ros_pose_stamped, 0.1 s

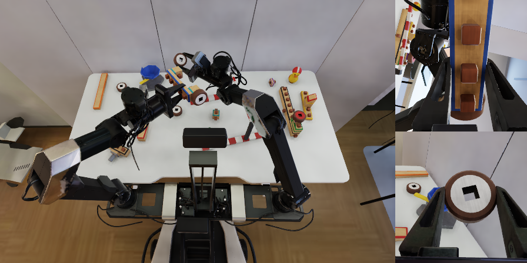R 474 92 245, 51 86 6, 81 -51 29, 51. L 268 75 313, 71 -69 -14, 22 3 98, 31. Camera -173 1 859, 47 3 -88, 3 -100 -2
right_pose: {position: {x: 0.4736, y: 0.0921, z: 0.2449}, orientation: {x: -0.540, y: -0.420, z: -0.680, w: 0.264}}
right_gripper: {position: 0.0508}
left_pose: {position: {x: 0.2682, y: 0.0749, z: 0.3125}, orientation: {x: 0.667, y: 0.354, z: 0.205, w: 0.622}}
left_gripper: {position: 0.0313}

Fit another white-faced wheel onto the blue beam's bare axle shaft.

right_pose: {position: {x: 0.4571, y: 0.1018, z: 0.2641}, orientation: {x: -0.384, y: -0.499, z: -0.745, w: 0.220}}
right_gripper: {position: 0.0100}
left_pose: {position: {x: 0.2682, y: 0.0749, z: 0.3124}, orientation: {x: 0.667, y: 0.354, z: 0.205, w: 0.622}}
left_gripper: {position: 0.0000}
